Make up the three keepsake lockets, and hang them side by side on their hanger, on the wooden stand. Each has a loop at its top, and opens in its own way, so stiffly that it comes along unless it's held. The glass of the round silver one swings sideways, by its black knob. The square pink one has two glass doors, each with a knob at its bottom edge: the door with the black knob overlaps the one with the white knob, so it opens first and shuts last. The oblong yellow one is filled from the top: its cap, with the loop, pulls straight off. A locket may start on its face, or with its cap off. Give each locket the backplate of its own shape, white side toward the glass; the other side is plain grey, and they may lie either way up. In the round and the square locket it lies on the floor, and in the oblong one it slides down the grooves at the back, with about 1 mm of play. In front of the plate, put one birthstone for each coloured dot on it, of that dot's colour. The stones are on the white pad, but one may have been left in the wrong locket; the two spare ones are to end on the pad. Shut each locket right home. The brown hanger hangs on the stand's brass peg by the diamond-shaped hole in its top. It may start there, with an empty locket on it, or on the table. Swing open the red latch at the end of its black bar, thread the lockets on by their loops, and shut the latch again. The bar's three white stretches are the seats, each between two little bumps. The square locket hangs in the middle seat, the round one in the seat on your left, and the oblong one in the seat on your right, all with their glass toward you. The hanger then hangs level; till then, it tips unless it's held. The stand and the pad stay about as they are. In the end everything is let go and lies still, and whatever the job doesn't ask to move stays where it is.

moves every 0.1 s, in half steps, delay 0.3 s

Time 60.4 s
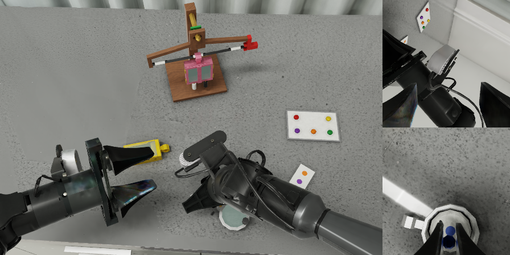C562 R501670306484594529589501546010 L476629306589526538502416554057

R502534502
R502536500
R502538500
R504536500
R504528498
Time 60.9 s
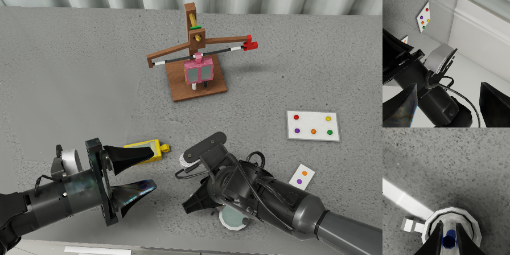C562 R500672306482594530589502546010 L476629306589526538502416554057

R504522498
R504518498
R504516498
R504516498
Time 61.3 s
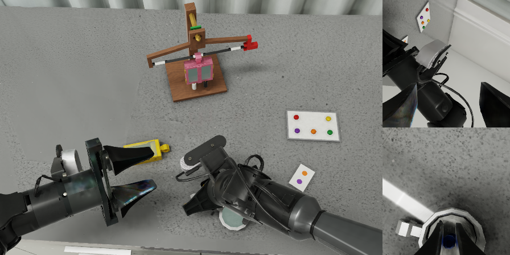C562 R500675306482594530589502546010 L476629306589526538502416554057

R504516498496500496491
R504514498
R502508500
hold
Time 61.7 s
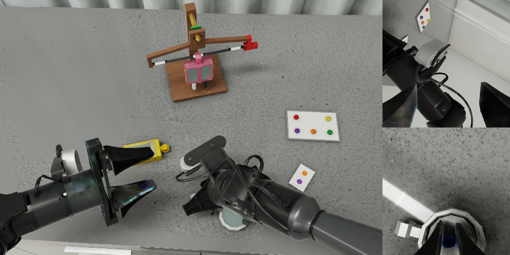C562 R500675306482594530589502546010 L476629306589526538502416554057

hold
hold
R500502500498500500514
R500502500500500500507
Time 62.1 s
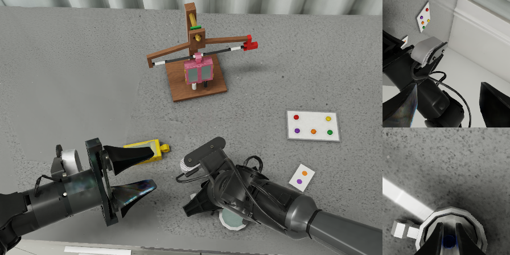C562 R501676306483594529589501546010 L476629306589526538502416554057

hold
hold
hold
hold
hold
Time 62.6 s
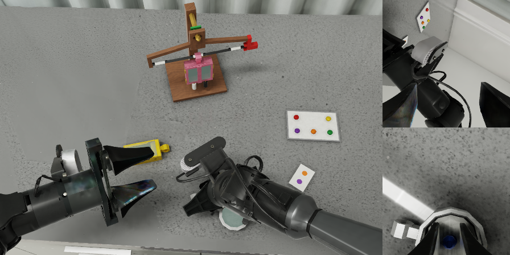C562 R501676306483594529589502546017 L476629306589526538502416554057

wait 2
R502488498 L502502502506502520472
R502476498 L502504504511504539472
R502462498 L504506506523508558484
R502450498 L505510508534508567500
R503444494502494502509 L505516514546508568500
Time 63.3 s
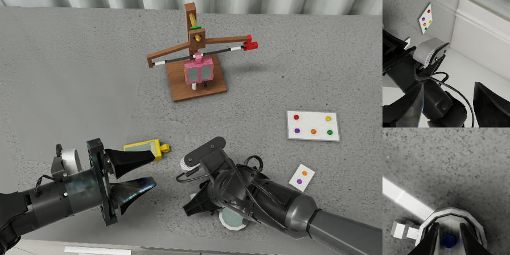C562 R501676306483594529589502546017 L476629306588531537507415553038

R507444489504488506509 L502518522554508564500
R512452481507478507505 L504516528565508557500
R520460474509472509500 L509514531572512550500
R531470459513466513500 L513512537582514541500
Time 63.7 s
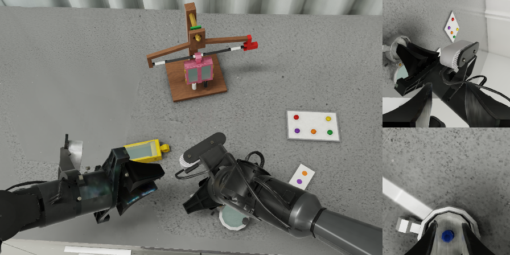C562 R501672306484594529588501547023 L479632302577554535542417536030

R534472451515460517500 L517512537585520537500
R533476445518458519500 L525514534589528531500
R533480445518456519500 L532508527591536526500
R526488456516460519500 L542510523588546523500
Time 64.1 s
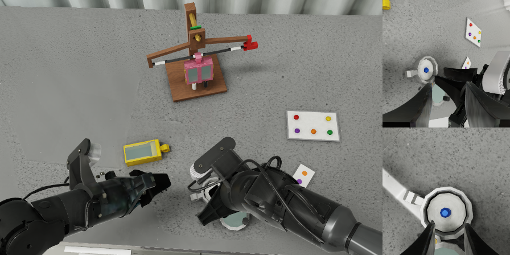C562 R506667301475592530580502560025 L481640301563564545569428506030

R519492464513464517500 L548512516586554523500
R506494477511472515500 L553516508584560525500
R499496486509478513500 L554518501583562527500
R494494495507488511500 L554524497580568525500
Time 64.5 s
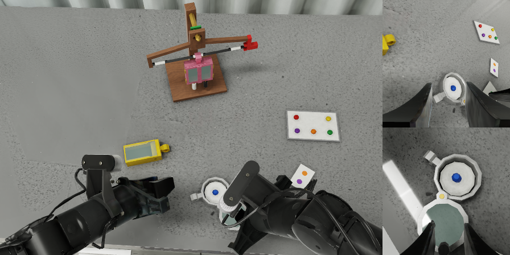C562 R514666292462588529563502578025 L482649304558558557580447471030

R492492501503496510500 L554526497576570524500
R490490503501500508500 L552522496557574515500
R490490505501502508500 L547504486539564507500
R490490505501502508500 L546510476521572506500
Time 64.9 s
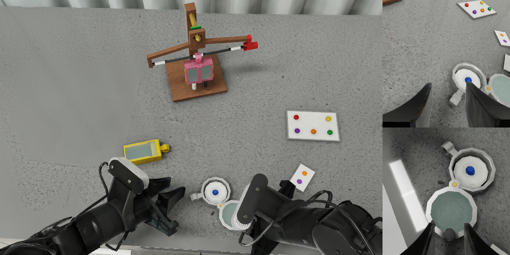C562 R515667289455585527551500586025 L486660304564552556573478436030

R490492503499504508500 L542506472510570505500
R492494503499504506500 L538504473502568506500
R494496502 L530492469502550500500
R496496502 L524484470502534496500
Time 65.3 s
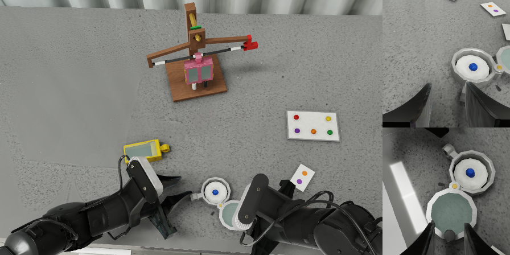C562 R515667289453584527551501586025 L489668305573552545553498415030

L518480474501522492500
L516478479501516492500
L516478479501516492500
L516478479501514492500
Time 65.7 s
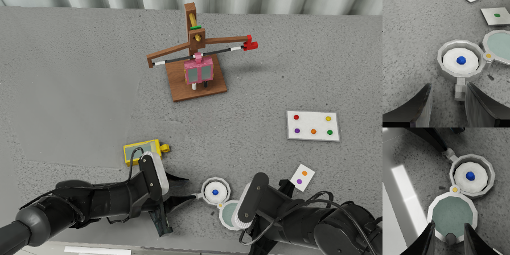C562 R514666289452583528552502585025 L491671304578555530536500407030

L515480483501512492500
L509486487501508494500
L505490494502504496500
L502494496
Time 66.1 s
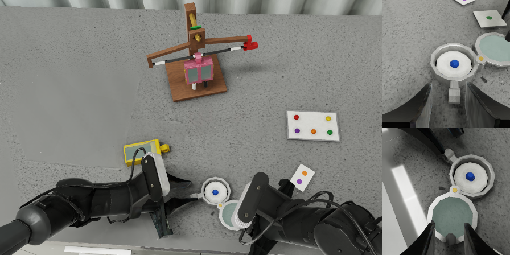C562 R514666289452583528552502585025 L492670302580554527532500405030

L500496500
hold
hold
hold
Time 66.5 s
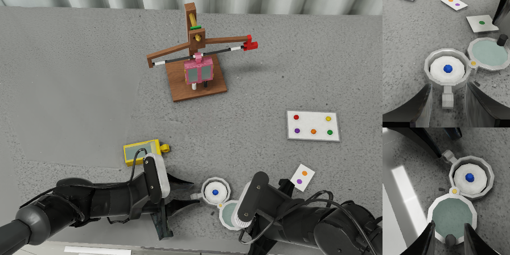C562 R514666289452583528552502585025 L493668301581553525530499405030

R502514500 L508512501
R502526500 L514526503500502500500
R502538500500502502500 L518538504
R504546500 L520546504
R504534500 L514534499
R504520500 L508522495
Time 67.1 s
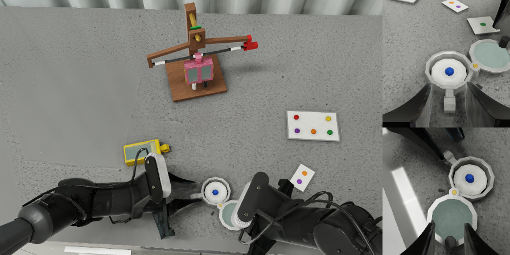C562 R514667290451582528553502585025 L494669302582552525530500404030

R504512500 L503512492
R506510498 L501512490
R506510498 L501512490
R506512498 L501510490
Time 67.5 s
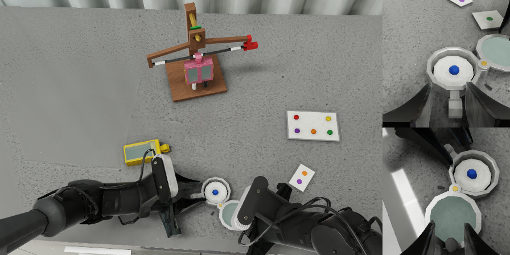C562 R514670290450582529553503585025 L496673304582552526530501405030

R506510498 L501508490
R504506500 L501504494
L500502496
hold
